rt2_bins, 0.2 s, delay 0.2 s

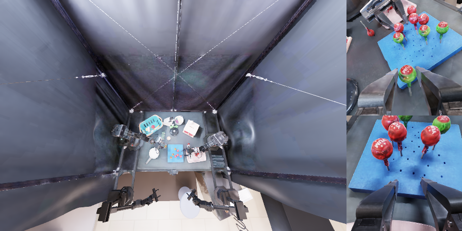R -134 -98 29, -11 88 -47, 99 14 1, 32. L -71 97 105, -26 -86 -45, -86 42 -30, 25. Camera -252 44 1246, 44 -3 -90, 0 -100 3

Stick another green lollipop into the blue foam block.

0 128 128 128 128 128 128 126 127 113 131 119 152 129 222
